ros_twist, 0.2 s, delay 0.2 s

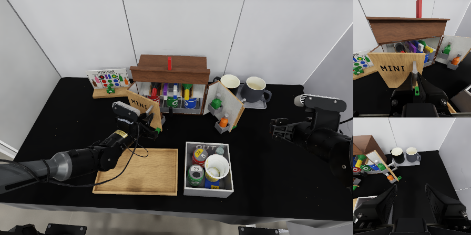R 281 -341 235, 73 -7 -68, -12 -99 -2, 69. L 371 53 144, 84 -41 -35, -43 -90 2, 10. Camera 21 -49 638, 57 1 -82, 2 -100 0

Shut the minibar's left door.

right_twist: {linear: {x: 0.000, y: 0.000, z: 0.000}, angular: {x: 0.00, y: 0.00, z: 0.00}}
right_gripper: {position: 0.070}
left_twist: {linear: {x: 0.027, y: -0.032, z: -0.001}, angular: {x: 0.00, y: 0.00, z: 0.02}}
left_gripper: {position: 0.006}
